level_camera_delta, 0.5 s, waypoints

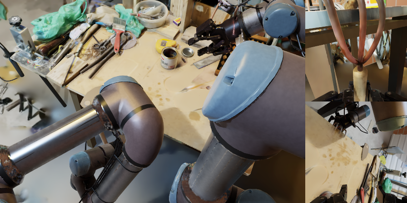R 177 605 643, -74 66 10, -67 -75 2, 55. L 31 987 488, 77 39 51, 52 11 -85, 22. Camera 861, 5 82 57, 100 -6 0

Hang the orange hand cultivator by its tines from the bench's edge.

R500500499500500500501 L500511501500500500478
